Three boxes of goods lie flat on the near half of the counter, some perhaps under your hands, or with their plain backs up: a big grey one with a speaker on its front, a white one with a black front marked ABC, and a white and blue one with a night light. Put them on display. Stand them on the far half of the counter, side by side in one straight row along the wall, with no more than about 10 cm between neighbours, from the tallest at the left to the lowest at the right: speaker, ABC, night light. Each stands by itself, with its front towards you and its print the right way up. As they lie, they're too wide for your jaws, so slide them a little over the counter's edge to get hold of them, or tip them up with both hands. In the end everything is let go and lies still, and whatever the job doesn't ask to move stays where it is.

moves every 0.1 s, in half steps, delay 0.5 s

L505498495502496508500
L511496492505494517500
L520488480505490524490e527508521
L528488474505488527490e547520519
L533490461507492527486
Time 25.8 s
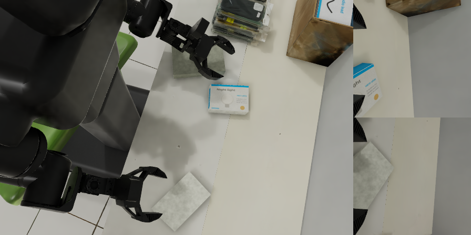C574 R494715250581558490487501401094e367649276 L548722354586531460457501410095e422666404

L539492460507490527490
L543494459505488527490e589548456
L547496458505486527493e604546449
L549502460507488527491
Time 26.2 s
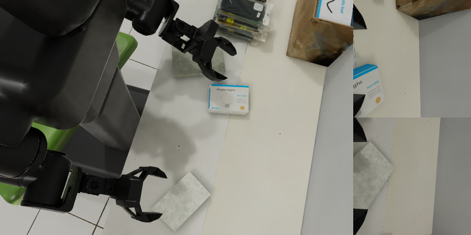C574 R494715250581558490487501401094e367649276 L550723352581549468464498407089e426669403

L548508456507488527493
L546510462507488527494
L541510468505490526500e600504440
L533506479503492518500e579498476
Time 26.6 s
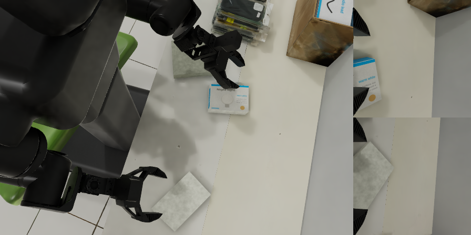C574 R494715250581558490487501401094e367649276 L557725345570568478474497404076e441676395

L527510491505492515500
L518514490505492515500
L516510487503494514500
L515508491502496512500
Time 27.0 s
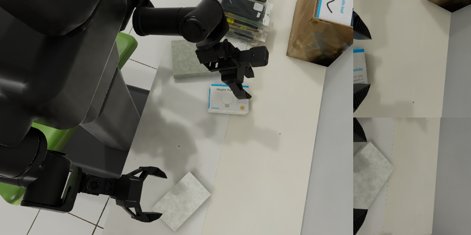C574 R494715250581558490487501401094e367649276 L564728336556582487482497402069e460681380

L511506494502496508500
L509508494502496510500
L509510492502496512500
L511508494504494511500
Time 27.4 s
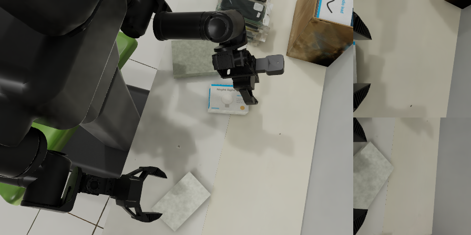C574 R494715250581558490487501401094e367649276 L567730334547588492487498401069e472680376

L507506496502496508500
L505502495
Le508498511
Le506498511
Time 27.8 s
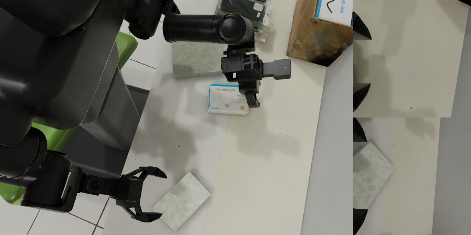C574 R494715250581558490487501401094e367649276 L568732333542591495489499401069e478679374

L501500504
hold
hold
hold
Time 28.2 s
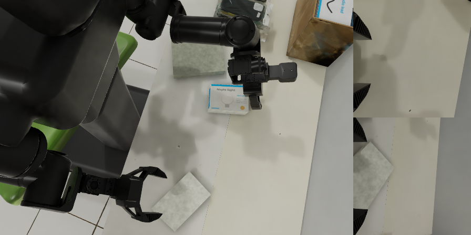C574 R494715250581558490487501401094e367649276 L570733332537593496492499400069e482677373

hold
hold
hold
hold
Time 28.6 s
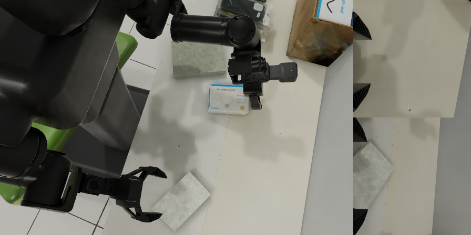C574 R494715250581558490487501401094e367649276 L570733332538593496491500400069e483677374

L502514500
L502526500
L500546502
L498560500500498502500e512496540
L480548504e501500545
L467528507
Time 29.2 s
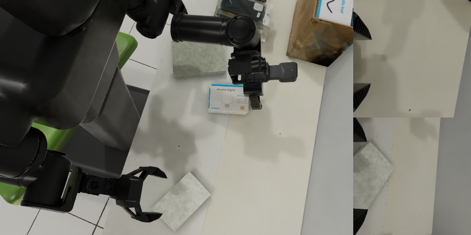C574 R494715250581558490487501401094e367649276 L570733332538592496492499400069e483677375

L445512503
L427506504
L442506503e467506541
L444504503e473502548
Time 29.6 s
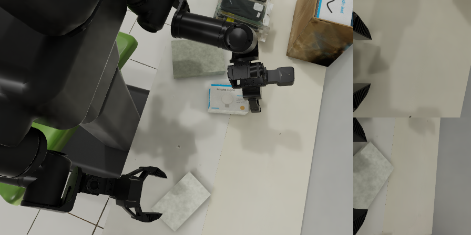C574 R494715250581558490487501401094e367649276 L570741332538593496493499400069e483677379

L437504510
L441506501
L440504504
L434502505e457498539
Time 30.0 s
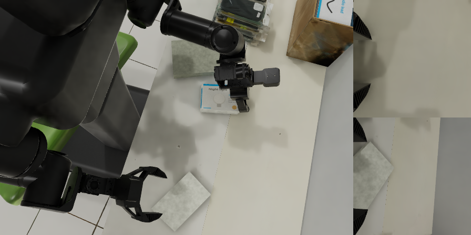C574 R494715250581558490487501401094e367649276 L559743333537593496493499400069e476679385

L442504503e471496538
L440504506
L432502505
L442504503
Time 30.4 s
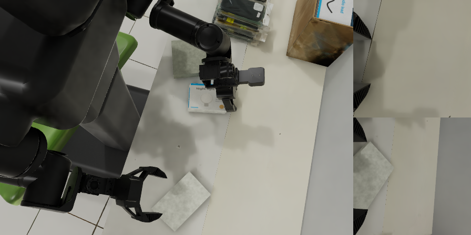C574 R494715250581558490487501401094e367649276 L549743334538593497493500400069e469679392

L442504503
L434502507502502500500
L440504504e467490529
L440504504e467488529
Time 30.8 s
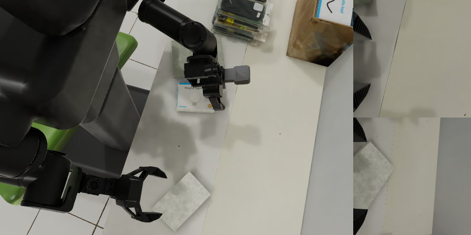C574 R494715250581558490487501401094e367649276 L539743335538592497493499400069e462679397

L434500507
L440504504
L441504501
L433500503
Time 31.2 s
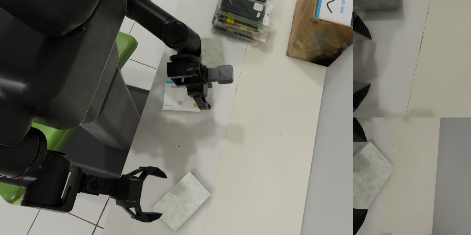C574 R494715250581558490487501401094e367649276 L525744336538593497492500400069e452677402

L441502501
L453502501
L460502502
L465488501
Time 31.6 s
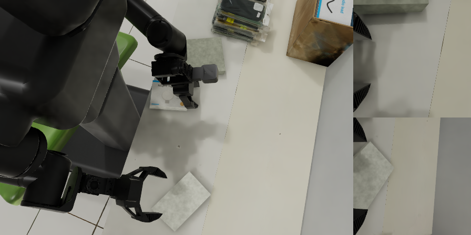C574 R494715250581558490487501401094e367649276 L516744337538592498492501400069e447675406

L478472500
L495454505494502501500
L500446508491502504500e484488511
L503456526483500509500e484476532
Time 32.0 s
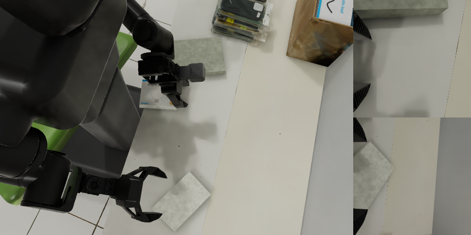C574 R494715250581558490487501401094e367649276 L507744338538592498492501400069e440672409

L498470533472500514500
L497480547470502514500
L493482548470500514500
L491484547470498514500
